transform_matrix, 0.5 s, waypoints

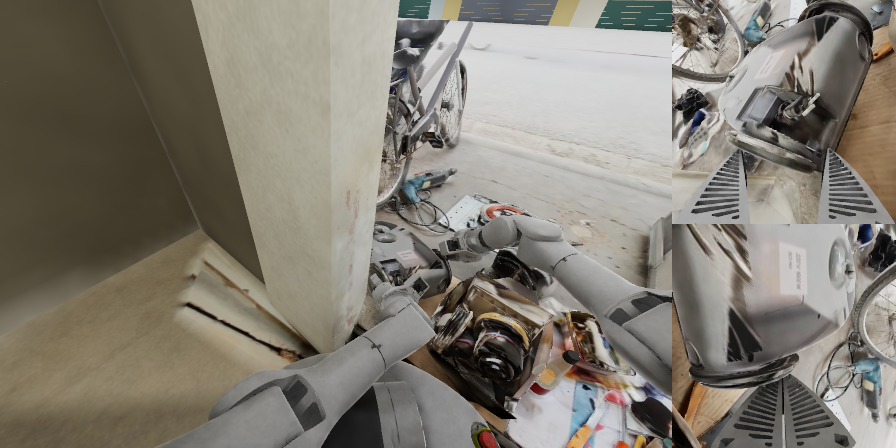R 681 -378 148, 55 8 -83, 82 12 55, 0. L 558 -152 123, 72 -8 -69, -57 -63 -53, 104. Base. Camera 50 25 848, 76 -3 -66, -4 -100 -1
right matrix: -0.144 0.824 0.548 0.681 0.990 0.121 0.077 -0.378 -0.003 0.553 -0.833 0.148; gripper: 0.000
left matrix: 0.390 -0.569 0.724 0.558 -0.773 -0.630 -0.079 -0.152 0.501 -0.529 -0.685 0.123; gripper: 0.104
base: 0.000 0.000 0.000

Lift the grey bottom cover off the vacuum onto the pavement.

right matrix: -0.167 0.822 0.545 0.680 0.986 0.133 0.102 -0.364 0.011 0.554 -0.832 0.137
left matrix: 0.374 -0.572 0.730 0.560 -0.760 -0.641 -0.113 -0.167 0.532 -0.512 -0.674 0.121; gripper: 0.101
